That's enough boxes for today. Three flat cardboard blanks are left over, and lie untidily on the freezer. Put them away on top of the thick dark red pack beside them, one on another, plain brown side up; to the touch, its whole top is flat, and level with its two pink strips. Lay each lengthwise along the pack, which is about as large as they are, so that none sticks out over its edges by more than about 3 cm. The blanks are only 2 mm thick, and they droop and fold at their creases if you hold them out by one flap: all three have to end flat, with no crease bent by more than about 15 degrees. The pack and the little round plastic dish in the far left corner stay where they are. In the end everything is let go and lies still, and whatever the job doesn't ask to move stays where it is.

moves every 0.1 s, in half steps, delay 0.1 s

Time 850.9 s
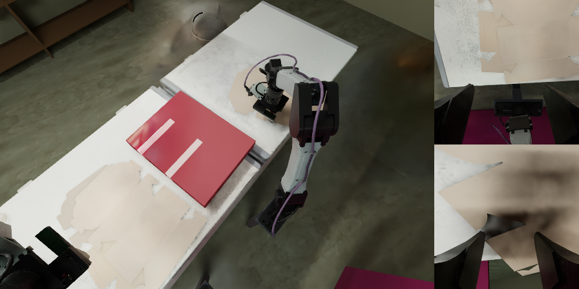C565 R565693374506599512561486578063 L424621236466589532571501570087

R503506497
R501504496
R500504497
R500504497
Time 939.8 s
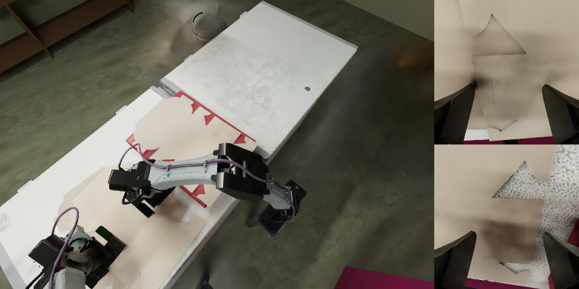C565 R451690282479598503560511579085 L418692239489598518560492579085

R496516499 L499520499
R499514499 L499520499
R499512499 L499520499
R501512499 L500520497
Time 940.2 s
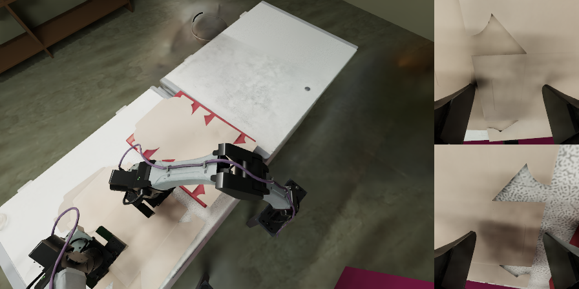C565 R450691282479598503560511579085 L418692239489598518560492579085

R501512499 L500520497
R501512499 L499520499
R501512499 L499520499
R501512499 L500520497
R501512499 L500520497
R501512499 L499520499
R501510499 L499520499
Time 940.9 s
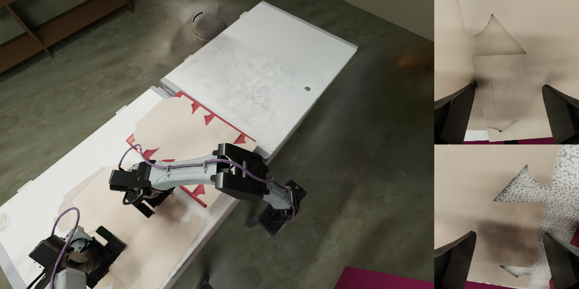C565 R450691282479598503560511579085 L418692239489598518560492579085

R501508499 L500520497
L500520497
L500520497
R500506500 L500520497
R500510500 L500520497
R500510500 L500520497
R500510500 L500520497
R500510500 L500520497
R500510500 L500520497
R501510499 L500520497
R500510500 L500520497
R500510500 L500520497
R500510500 L500520497
R500510500 L500520497
R500508500 L499520499
R500510500 L500520497
R500508500 L500520497
R500510500 L500520497
R499506499 L500514500
R497504497 L503510503
R497504497 L503506503
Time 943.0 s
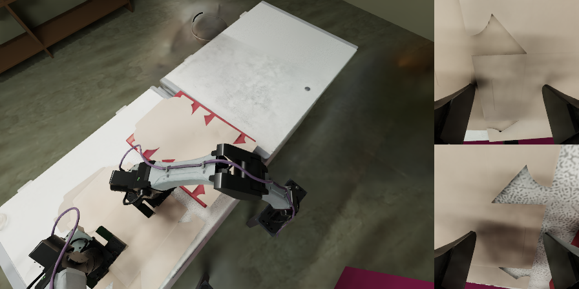C565 R450692282479598503560511579085 L418692239488598518560492579085

R497504497500500500496 L503508503
R497504497 L504508504
R496504496500502500495 L504508504500500497495
R495504493 L506508505500500497495
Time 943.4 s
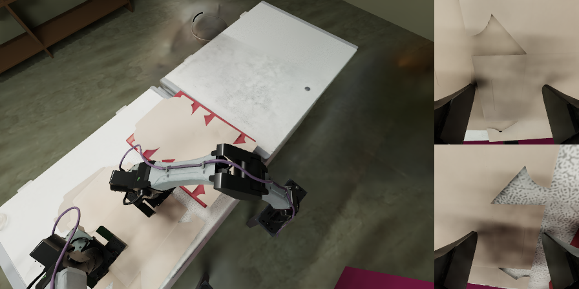C565 R450692283480598503561510579081 L418692239488598518560493579084

R494504492 L507508507500500497494
R493504490 L509508505
R494504489497500500495 L510508504
R492504488497500500495 L510508501
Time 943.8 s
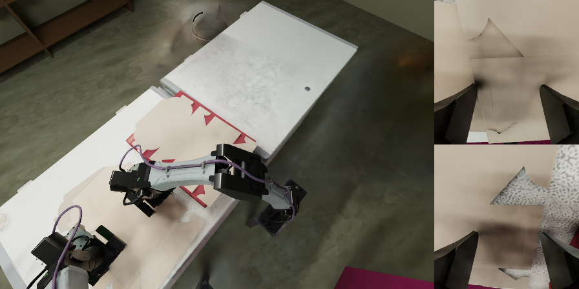C565 R450692283480598504561509579078 L418692240487598518561494579079

R491504486496500499495 L511508502
R491504483 L511508502
R489504482 L512508505500500494494
R492504482 L512508505500500494494
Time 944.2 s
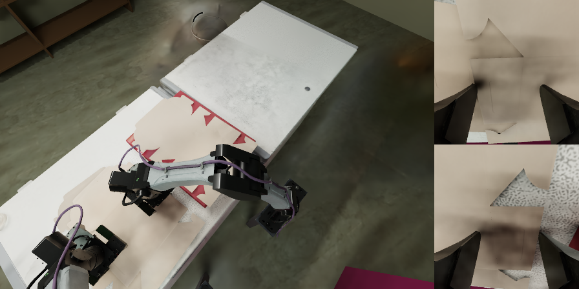C565 R450692283480598505561508579074 L417692240486598517561494579077

R492504482 L513506504501500493500
R492502482 L514506508502500491500
R492504482 L514506508502502491500
R492502482494500500500 L516506506502502491500
R492502482494500500500 L514506508502500491500
R492502482494500500500 L513506507502500491500
R492502482493500502500 L513506507501500493500
R492502482493500502500 L513506507501500493500
R492502482493500502500 L512506508503500494500
R492502482494500500500 L509504508503500494500
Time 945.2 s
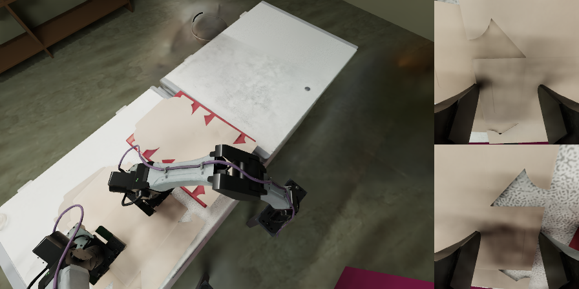C565 R450692283480598505561508579074 L417692240486598516560496580074

R492502482494500500500 L509504508503500494500
R492504482494500500500 L509504508503500494500
R492502482493500502500 L509504508503500494500
R492502482493500502500 L509504508503500494500
R492502482493500502500 L509504508503500494500
R492502482493500502500 L509504508503500494500
R492504482494500500500 L509504508503500494500
R492502485 L509504508503500494500
R495504487507500493495 L506506505493500502500
R498506493519500482495 L502508504482500511500
R498500490529500475500 L502504504472500518500
R498496487534500472500 L503500503467500521500
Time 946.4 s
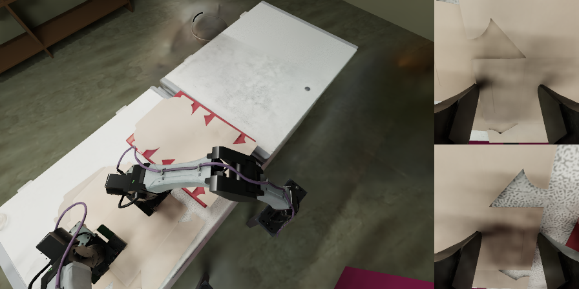C565 R450692283488598512561498579071 L417692240482598510561504580074

R500498489526500480500 L504502498475500515500
R501504490515502489500 L503506497485500508500
R504506496501502499515 L498510493497498500513
R507506498494502503516 L497508489503498494513
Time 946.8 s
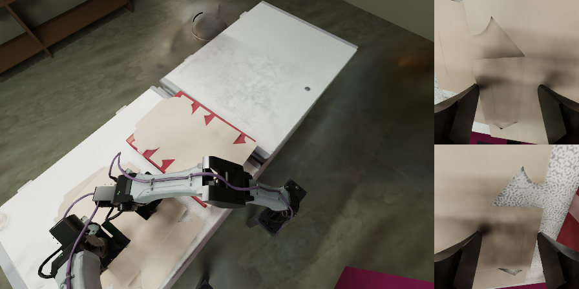C565 R450691284495597524559484579074 L417691240475597500560516578076

R507506498490502505511 L497508489505500494509
R501514493478500515500 L498516493516502485500
R501518490468500520500 L498520493525502479500
R500518489471498517500 L494516489519502485500
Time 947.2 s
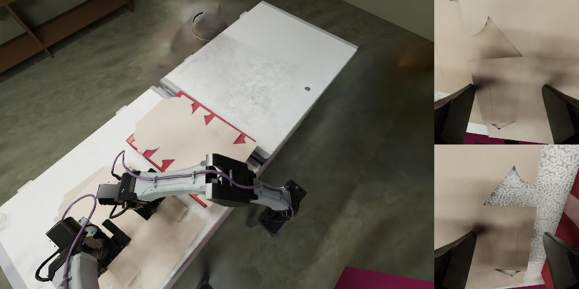C565 R451691285490598519562491578085 L418692241482598508560505580085

R497514486479496508500 L489512485510504493500
R498508487489494503500 L489506485500506503500
R498506490493496502500 L488506484496508504500
R498506490496496502500 L486506482496506504500
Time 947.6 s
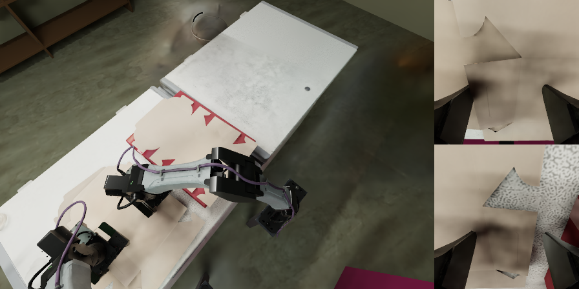C565 R451692285487598513562498578085 L419693241487598513559497581085

R498506490 L486506482496506504500
R500506492 L489506485496506504500
R500506492 L488506486496504504500
R500506492 L488506486496502504500
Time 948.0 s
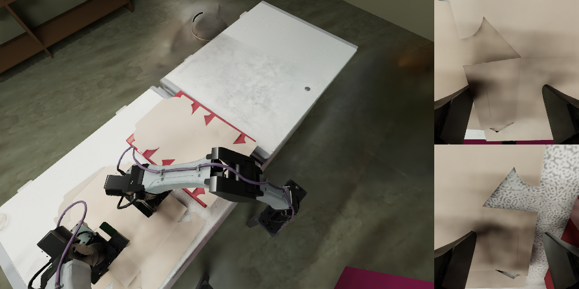C565 R451692285487598513562498578085 L419693241487598513560497580085

R500506492 L488506486
R500506492 L488506486
R500506492 L488504486
R500506492 L488504486
R500506492 L488506486
R500506492 L488504486
R500506492 L488504486
R500506492 L494504492496500504493
R500506492 L499504499496500504493
R500506492 L501506501496500504488
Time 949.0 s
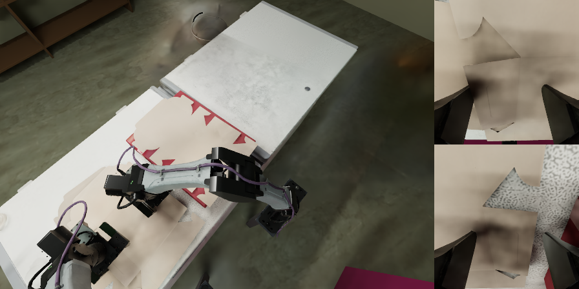C565 R451692285487598513562498578085 L418693241487598513561497579081

R500506492 L501506501496500504490
R500506492 L501496499501500501483
R500506492 L501490499508500497486
R500506492 L503478500517500491479
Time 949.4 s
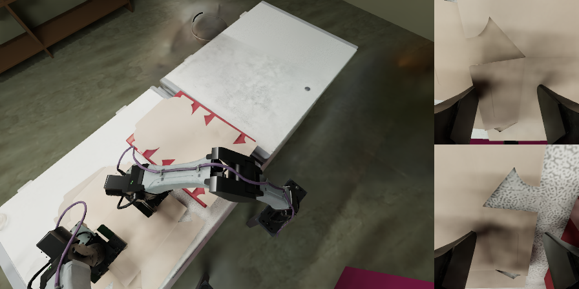C565 R451692285487598513562498578085 L417692239485598512560500580066

R500500500500500500500 L500500500500500500485
L500500500500500500490
L503500506
L507500504
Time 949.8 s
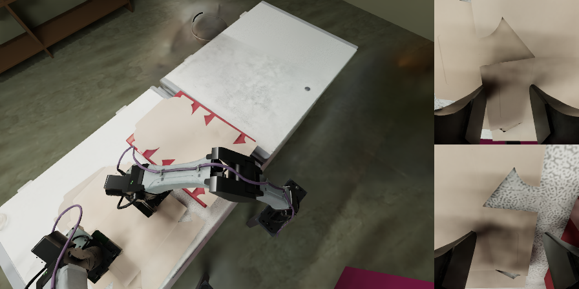C565 R451692285487598513562498578085 L416692238485598512560499580053

L506500505
R500504500 L512496511501502499504
R500506500 L518494513504504496500
R500506500 L519488518508504494500
R500506500 L519482518511504491500
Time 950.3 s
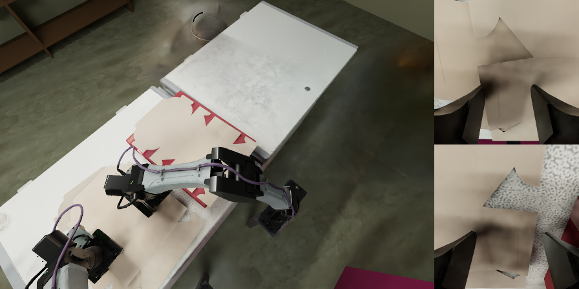C565 R451692285487598513562498578085 L417692238485598512560499580057

R500506500 L519472520518502489494
R500506500 L518460522525502485494
R500506500 L519448523535502480483
R500506500 L521436527540502477486
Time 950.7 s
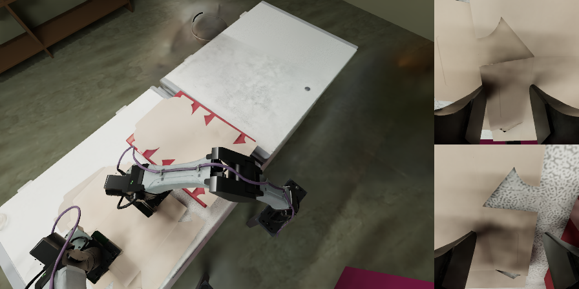C565 R451692285487598513562498578085 L416692237488598516560494580048

R500506500 L526428534547502475481
R500506500 L532424543550504475488
R500506500 L526426537546502480486
R500506500 L508428524539500487492
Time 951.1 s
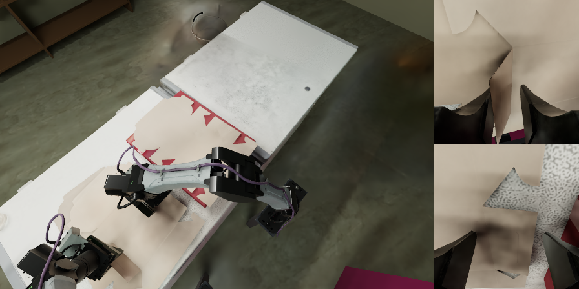C565 R451692285487598513562498578085 L422688242504593536557468576027

R500506500 L493438510527498497490
R500506500 L489448503516500504494
R501506499 L478466488509502508510
R501506499 L468480473505500510513
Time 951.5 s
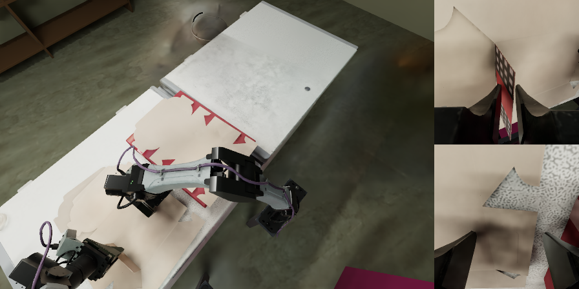C565 R451692285487598513562498578085 L423685244509588546554457572021

R500504494496498502493 L468492476502500510507
R498502490492496506493 L480502487499500510500
R494500483493498505487 L489504498499502510488
R492498479494498503492 L490506499498502509488
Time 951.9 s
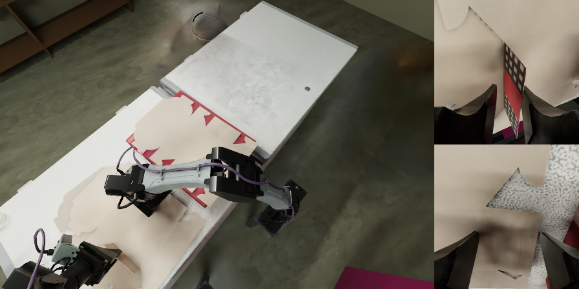C565 R450692284485598511562501579075 L421686241508588547553456573025

R492494482494498503495 L490502499499502507476
R495492485 L489496498499502507482
R495484485493498505491 L488494495497500506494
R496478483489498509491 L494492500
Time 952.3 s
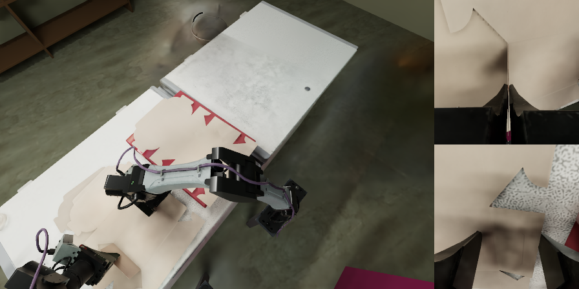C565 R450692284484598511562501579069 L420687241507588546555458572002

R496468483484498515481 L494492500
R496456483480498522485 L494492500
R492442479473498529479 L494492500
R487430472469496537486 L494492500
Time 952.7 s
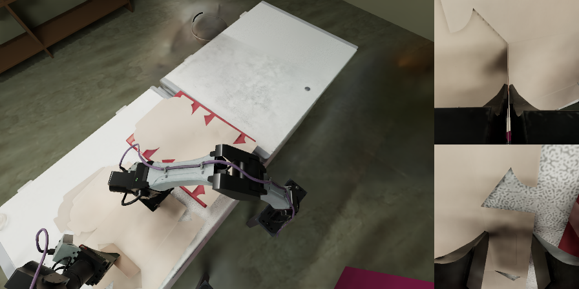C565 R452692286481598509563505577047 L420687241507588546555458572002

R481418464465496541481 L494492500
R473410456461496546488 L494492500
R464406453461496548486 L493492502
R458408451463496550492 L493492502
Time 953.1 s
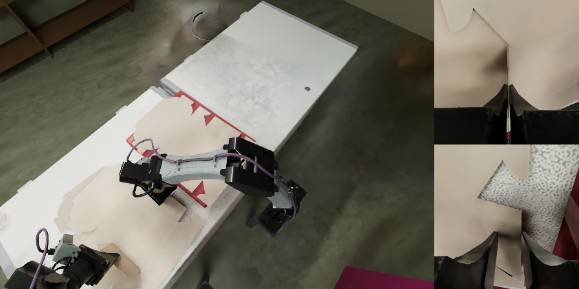C565 R453689284469595498563522575026 L420687241507588546555458572002

R464418465472496539490 L493492502
R474428478480496531494 L493492502
R486442498487498523511 L494492500
R500454511491500519514 L494492500
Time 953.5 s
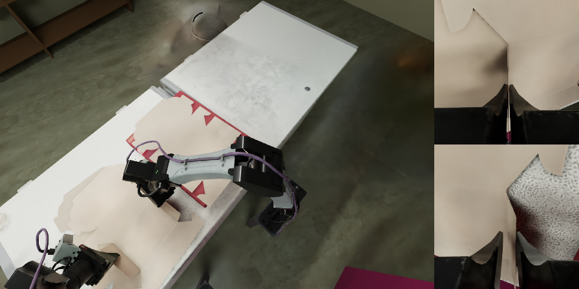C565 R450687280461591489559534573021 L420687241506588546555458572002

R505458518494500519508 L494494500
R498450511494498519500 L494494500
R486448501495496520500 L497496500
R480450492498494520500 L499496499
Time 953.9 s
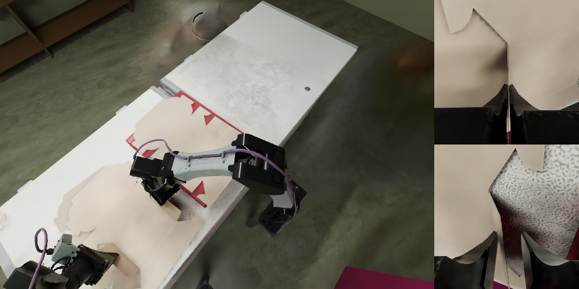C565 R452690283461591489561535571030 L419686241506588547555458572002

R483456489497494519500
R484460488496494516500
R485462486496494516500
R484464485496494516487
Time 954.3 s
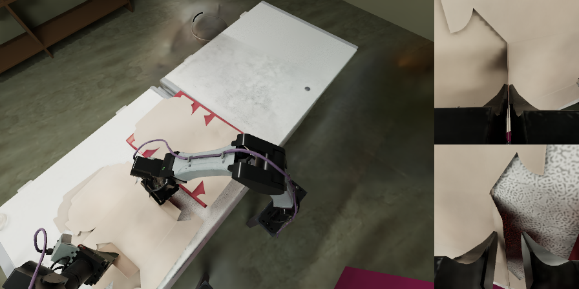C565 R451690283458590489560536571030 L419686241505588547555458572002

R485468486496494513487
R490466488496496513475
R493466490496496510482
R500470497500498506492
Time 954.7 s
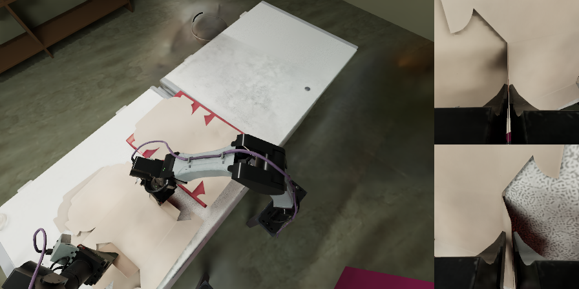C565 R448689280454587485556542572002 L419686241505588547555458572002

R509478502
R509476502
R509478502
R509478502
R506478503
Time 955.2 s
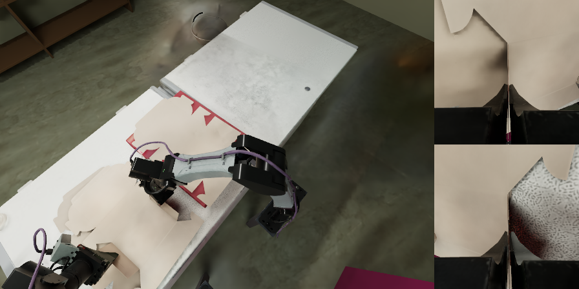C565 R449688280454587485556542572002 L420686241506588547555458572002

R503482503
R502490504
R500496503
hold
